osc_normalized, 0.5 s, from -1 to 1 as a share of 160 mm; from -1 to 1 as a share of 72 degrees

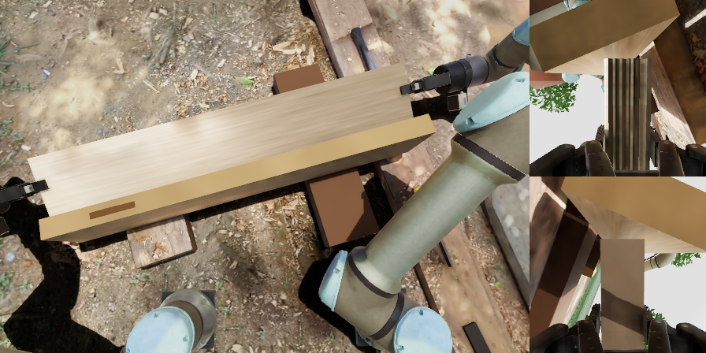R 563 -304 157, -27 96 1, -36 -11 93, 44. L 329 562 158, 27 -96 0, 37 10 -92, 44. Camera 168 47 858, 24 0 -97, -1 -100 0

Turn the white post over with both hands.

[-0.027, -0.006, -0.027, -0.173, 0.638, 0.003, 0.91, -0.023, -0.007, -0.034, -0.175, 0.640, 0.002, 0.90]
